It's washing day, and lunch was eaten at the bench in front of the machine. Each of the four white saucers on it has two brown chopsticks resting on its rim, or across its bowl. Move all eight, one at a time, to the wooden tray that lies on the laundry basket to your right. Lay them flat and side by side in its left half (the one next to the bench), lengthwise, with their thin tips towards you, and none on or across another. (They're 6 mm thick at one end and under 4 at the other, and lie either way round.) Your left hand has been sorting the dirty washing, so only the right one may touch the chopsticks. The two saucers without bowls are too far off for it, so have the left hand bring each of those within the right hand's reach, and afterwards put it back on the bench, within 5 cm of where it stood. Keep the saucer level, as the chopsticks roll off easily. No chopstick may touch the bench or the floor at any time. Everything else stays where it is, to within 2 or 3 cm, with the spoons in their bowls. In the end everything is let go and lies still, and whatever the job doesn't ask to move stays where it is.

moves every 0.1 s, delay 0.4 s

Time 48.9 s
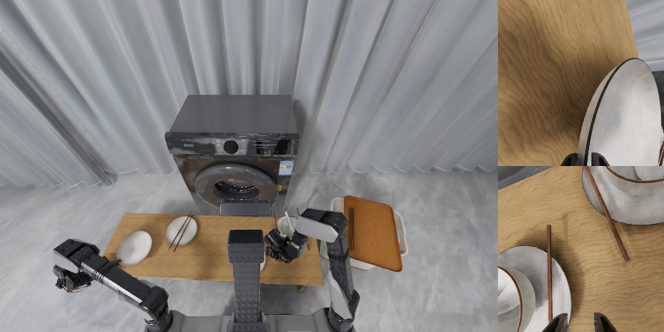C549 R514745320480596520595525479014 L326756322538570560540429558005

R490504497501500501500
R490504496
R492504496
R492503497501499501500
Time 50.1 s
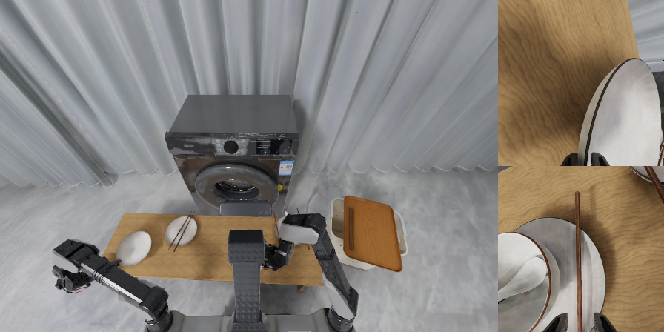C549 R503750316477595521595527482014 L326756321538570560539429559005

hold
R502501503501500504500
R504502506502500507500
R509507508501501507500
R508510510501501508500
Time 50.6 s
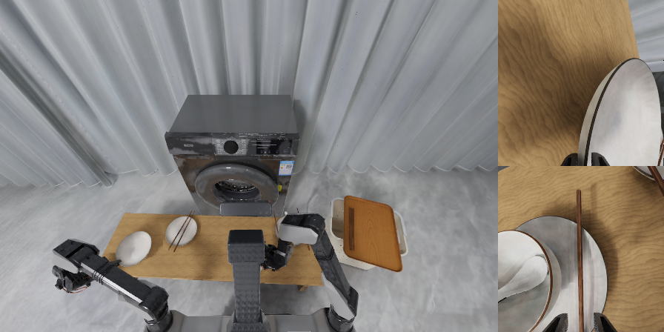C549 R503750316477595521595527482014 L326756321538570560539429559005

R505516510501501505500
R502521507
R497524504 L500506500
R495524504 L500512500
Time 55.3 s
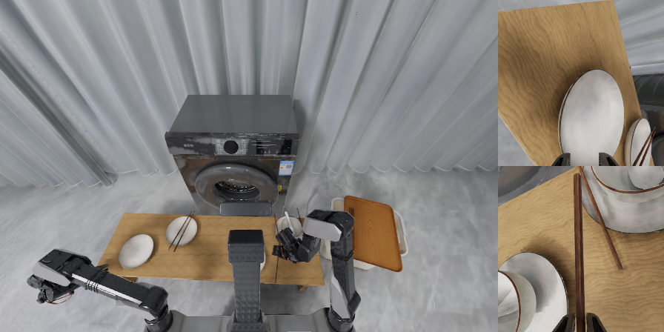C549 R526743324470592524592535481004 L320745313537570561539428558016

R536500514499503497497
R536500515500503497497
R536499517500504496497
R535499516500503496497
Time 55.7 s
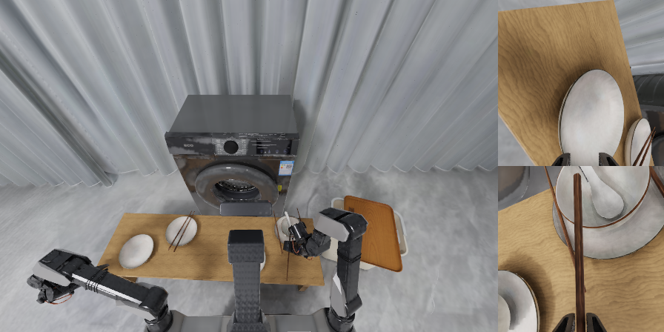C549 R539743329474594523593531480004 L320745313537570561539428558016

R535498517501503497497
R536499516501503497497
R537499516500503497497
R536500516500503497497
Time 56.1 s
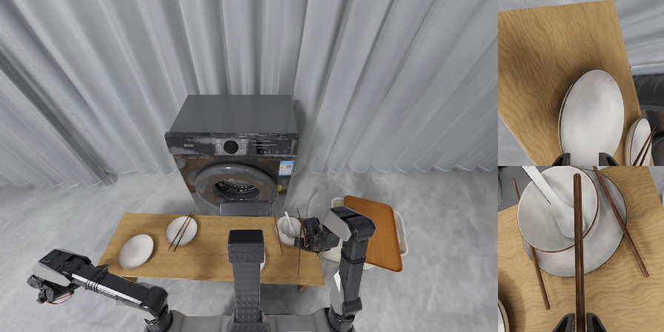C549 R553743332479595521594526478004 L320745313537570561539428558016

R536500516500503497497
R536501514499503497497
R537501514499503496497
R537502514499503496497
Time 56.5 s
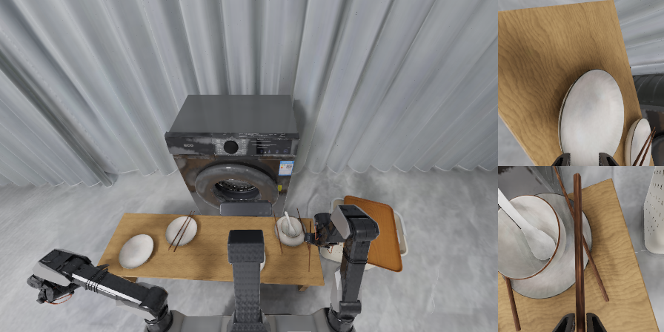C549 R566743338483596522595522476004 L320745313537570561539428558016

R537503514499502497497
R537504513499502497497
R537504513499503497497
R536505513499503497497
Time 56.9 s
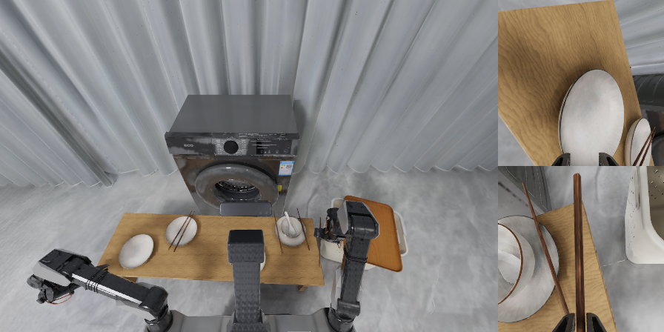C549 R580742342488597521595517474004 L320745313537570561539428558016

R536505513499502497497
R536505512499502497497
R537505513499502497497
R537505513499502497497
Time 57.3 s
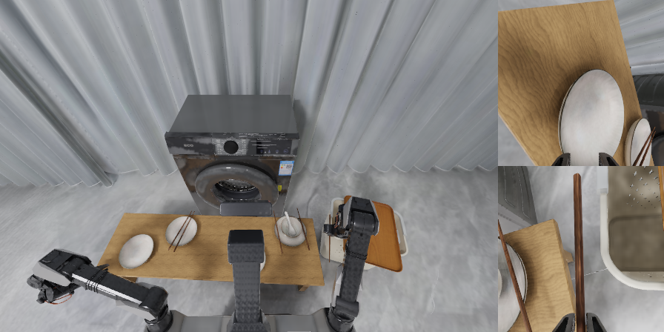C549 R593743347493598520595513472004 L320745313537570561539428558016

R537506513500502498497
R536506512499502498497
R537506511499502497497
R537506512499502497497
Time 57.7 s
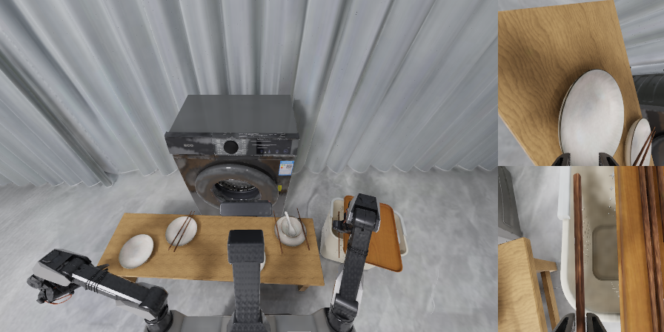C549 R607744352497598519595508471004 L320745313537570561539428558016

R535506510499502497497
R530506509499502497497
R523505506
R518507505
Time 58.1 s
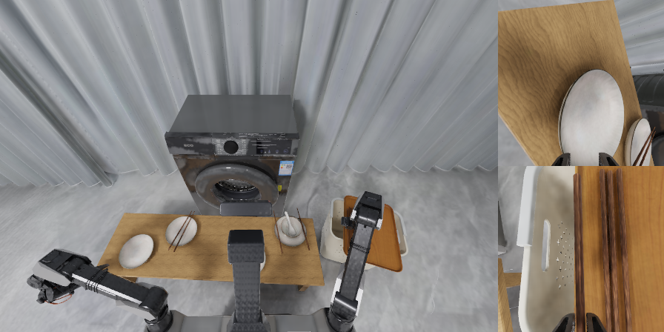C549 R620745357501598518595505470004 L320745313537570561539428558016

R515508504500501499497
R513509502
R510507501499500499497
R508507501
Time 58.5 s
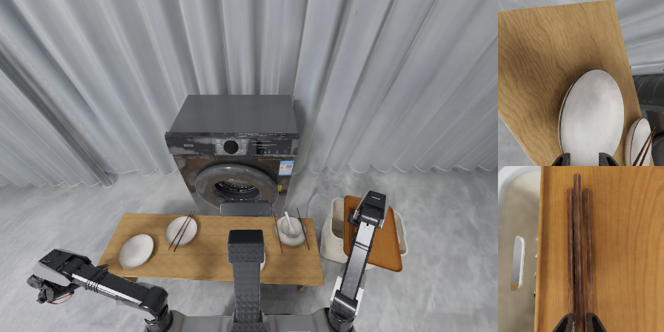C549 R628747360504598517595502468004 L320745313537570561539428558016

R505508501
R504509500
R503508500
R503507501
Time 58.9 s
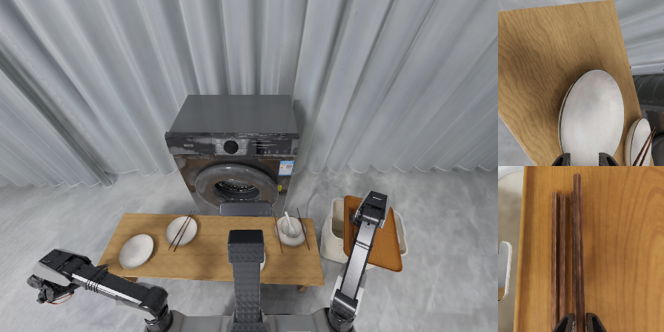C549 R631749361505598517595501468004 L320745313537570561539428558016

R503506500
R502505500500500500514
R502503500500500500506
R502502501
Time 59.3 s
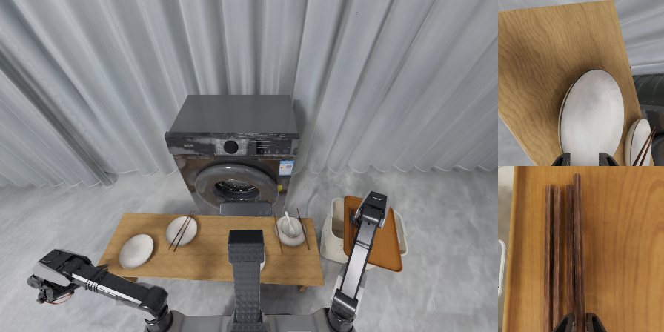C549 R632752360505599516595501468004 L320745313537570561539428558016

R502502500
R502502501
R501502500
hold
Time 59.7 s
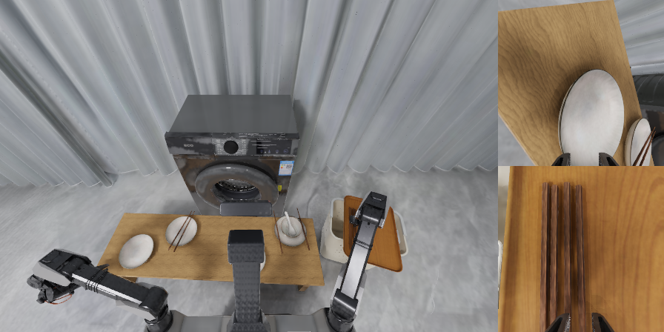C549 R632752360505599516595501468009 L320745313537570561539428558016

hold
hold
hold
hold
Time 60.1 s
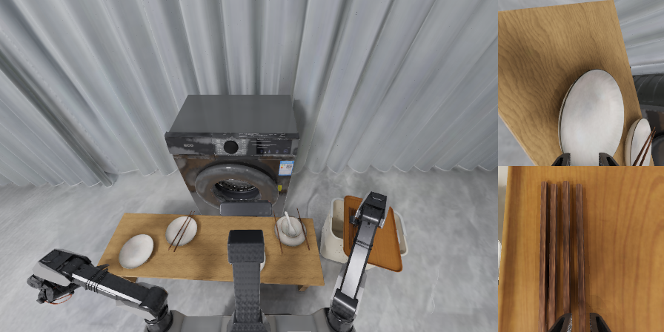C549 R632753360505599516595501468008 L320745313537570561539428558016

R500498500 L502500501499501500500
R500495501 L505500502
R494491502500500500509 L511500505495505498500
R488488504501500500509 L517500508492508496500
R478485508501498500506 L521499513489511495500
R471485510501496501500 L523499513487513495500
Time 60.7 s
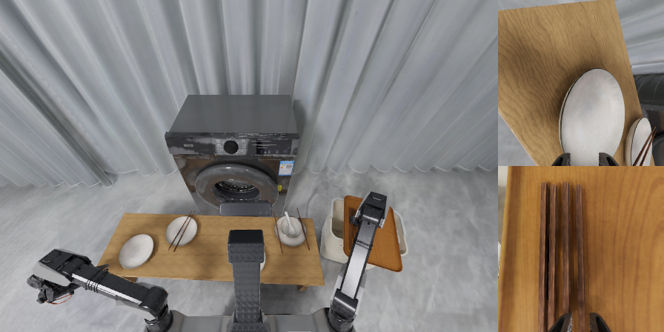C549 R632753360505599516595501468008 L321745312538570560539429558016

R466485511501494501500 L524498514487514496500
R464486510501494502500 L524498514486514497500
R462487510500494502500 L524498514486514498500
R463488511500493502500 L525497515487514499500
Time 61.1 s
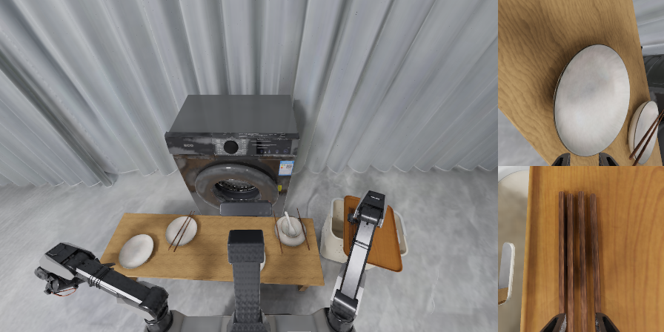C549 R626749363504598517595501470017 L329746315550576542543436563016

R463490511501493502500 L525498514487514500500
R463492511501494502500 L525498513487514501500
R462495510500494502500 L525499514488514502500
R462497510500493502500 L524499514489514503500
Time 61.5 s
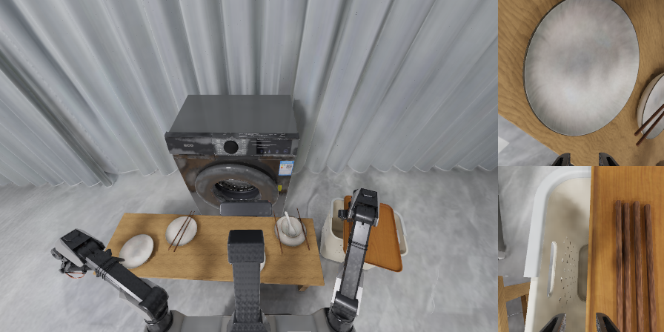C549 R613745367501598518597504478018 L338746319558580516554448566016

R462498511500493503500 L524499514489515504500
R462497511501493503500 L524498513489514505500
R463497512501494502500 L525499514490514506500
R463497511501494502500 L525499513491514507500
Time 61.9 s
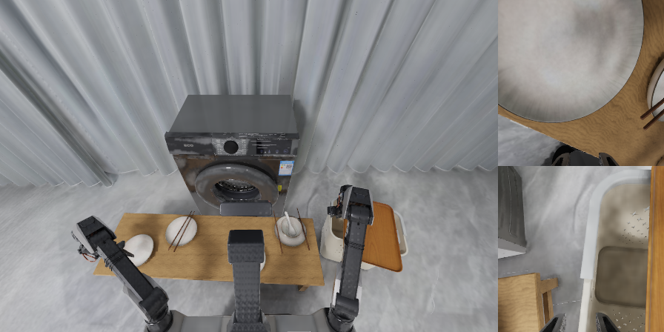C549 R599744371497598518599506485018 L347746323557582490567462564016

R462498512501493502500 L526499513492514507500
R463500511500493502500 L525498513493514507500
R464505510500493502500 L525498514494514508500
R466509509499494502500 L525499514494514509500
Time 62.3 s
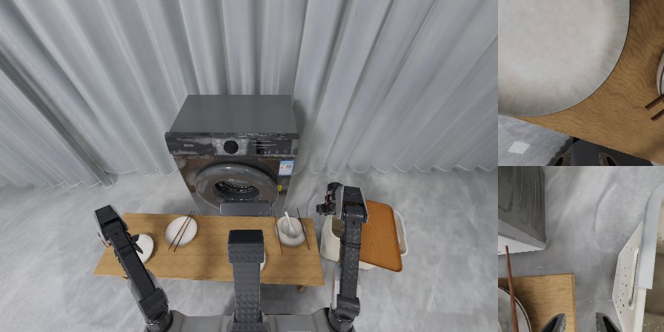C549 R585743376492598518599509493018 L356746326546582467581478555016

R470513507499494502500 L525499513495514510500
R474515506499494502500 L525500513496514510500
R482513503499496502500 L525499513497514510500
R488509503500497501500 L526499514498514510500
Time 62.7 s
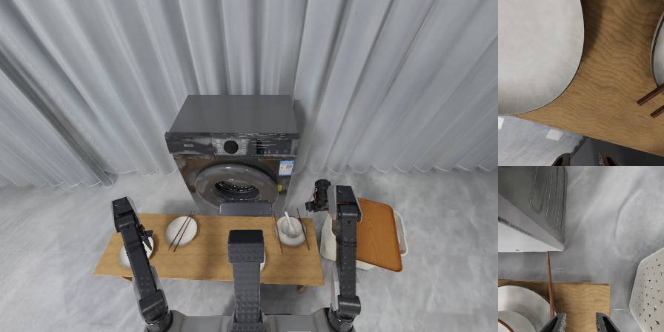C549 R571744380488598518599512502018 L365746331528582450591494541016

R495504502 L526499513500513510500
R497501502 L526500513501513510500
L525499513501513511500
L526499513502513511500
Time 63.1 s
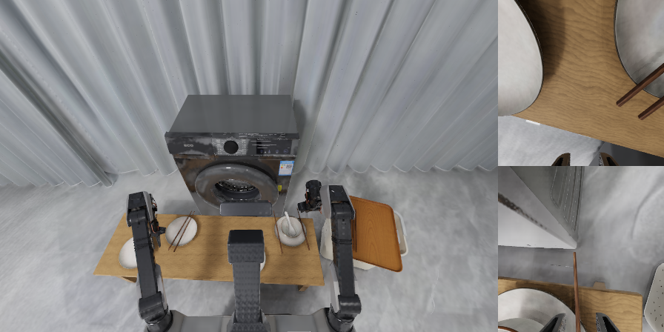C549 R564749381485598516599514507018 L374746335505581442597511523016

L526500513504513510500
L526500513504513510500
L526499513505513510500
L526500513506513509500
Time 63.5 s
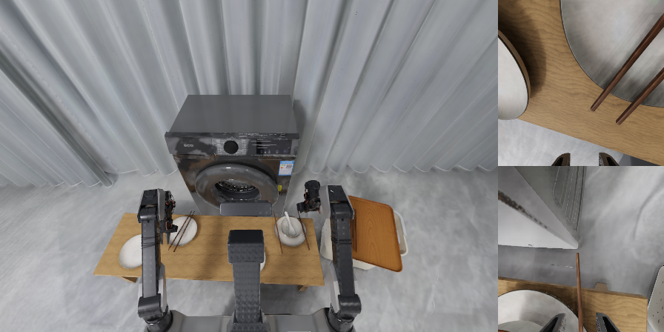C549 R564749382485598516599514508018 L383746340482581444596527507016

L526500512508512509500
L526500512509511509500
L527499512509511508500
L526500512510512508500
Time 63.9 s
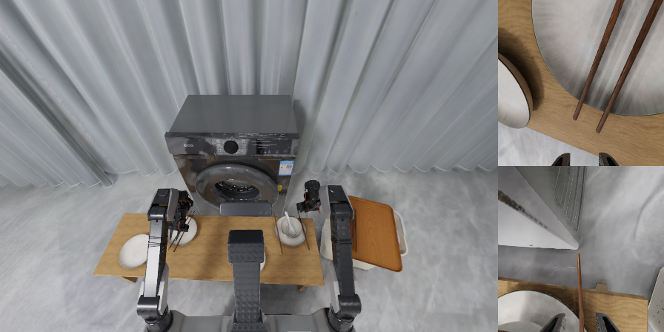C549 R564749382485598516599514508018 L392746344460580454591541492016

L525502512511512508500
L525504511511511507500
L524509510512510506500
L523513509512510506500
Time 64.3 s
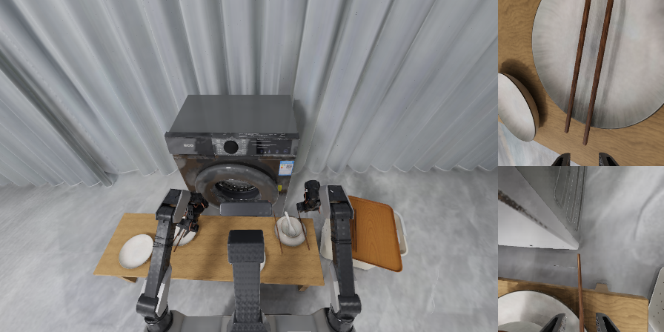C549 R564749382485598516599514508018 L401746350444578472582555485016

L520514506511509505500
L517513505509507503500
L513511504508506502500
L508507502505503501500
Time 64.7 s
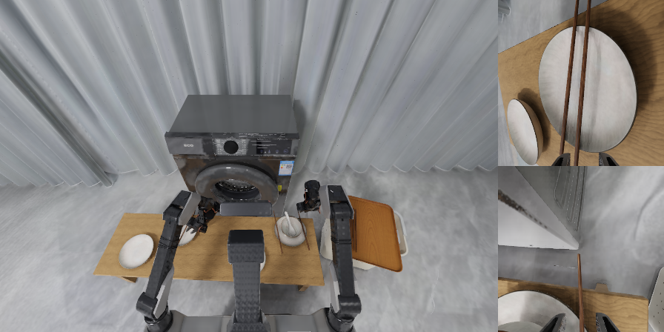C549 R564749382485598516599514508018 L410748355433574495574566485016

L507506500502502500500
L507505502
L508506502502501500500
L507506503503501501500
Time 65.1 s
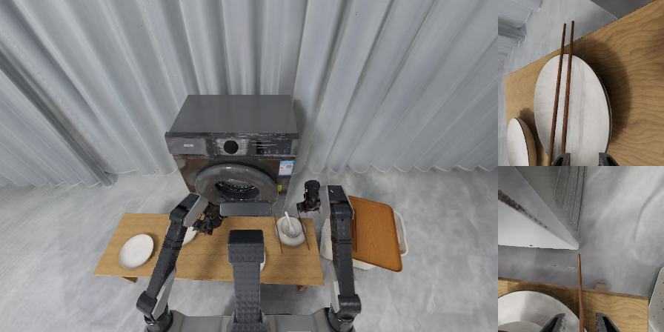C549 R564749382485598516599514508018 L415752357431572508571570487016

L506505502
L506505503
L506504503
L504503502
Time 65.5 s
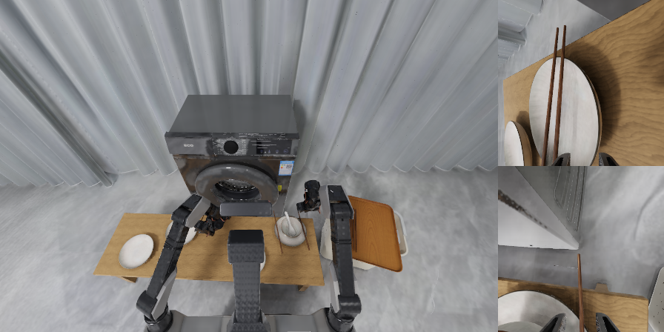C549 R564749382485598516599514508018 L417754357430571511570571487016

L503501500
hold
hold
hold
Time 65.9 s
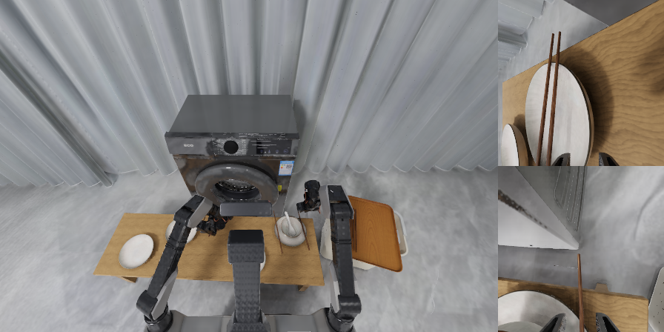C549 R564749382485598516599514508018 L419755358430571512570571488016

hold
R499503502 L500503501
R498505504500498500500 L498506502
R496513504 L493512503
R495519505 L489515503
R495525503 L483517502
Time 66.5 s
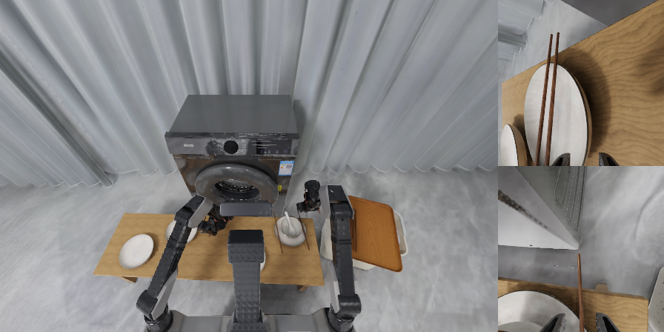C549 R564749382485597516599514508018 L419755358430571512570571488016

R496527503 L481518501
R497525502 L482516501
R497522502 L484513500
R497514501 L489509500
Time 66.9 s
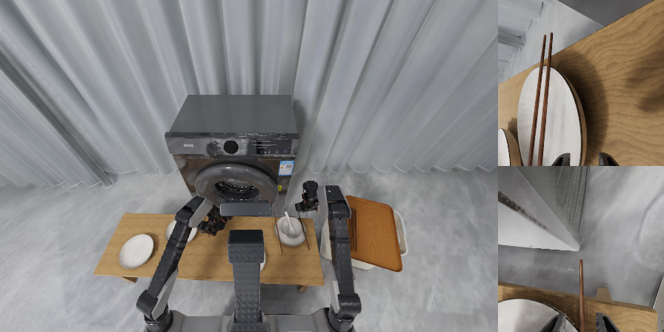C549 R562755385484597516598514511018 L417760360431571513570570488016

R498509501 L493506499
R499504501 L496504500
R500502501 L497502500
R500501501500500500482 L497501500500500500484
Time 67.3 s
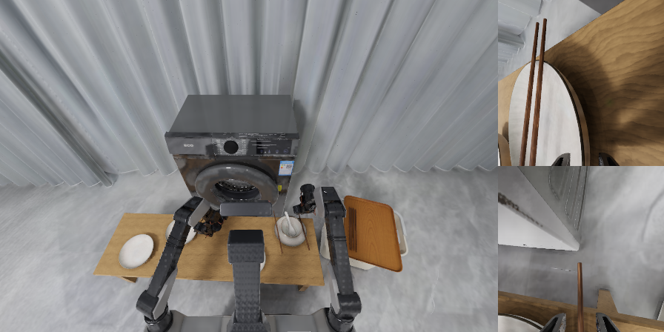C549 R561763385484598516598514510018 L411765361430570513569571488016

R500500501500500500482 L498501500500500500484
R500500500500500500494 L499501499500500499494
L499501499500500499494
L499501500500500499494
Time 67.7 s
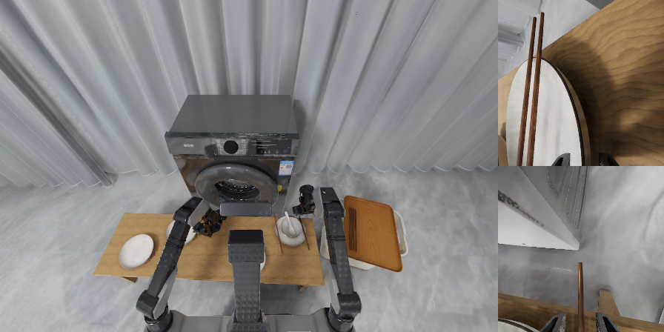C549 R561764386484598516598514511006 L410766361430570513569571488007

hold
R501497499 L499499500
R501495499 L499497499
R502486498 L499489499
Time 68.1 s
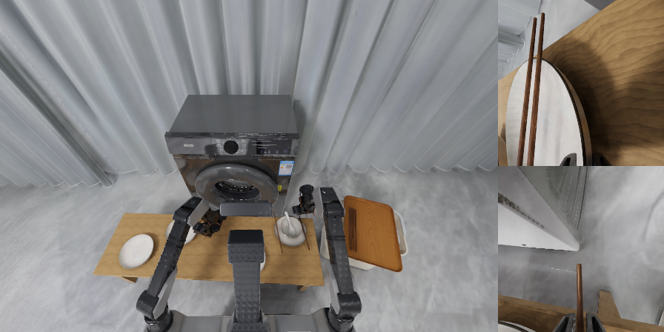C549 R561764386484597516598514511003 L410766361430571513570571488007

R504477497 L499481500
R506464495 L499474501
R508456495 L499468504
R507464498 L500476504
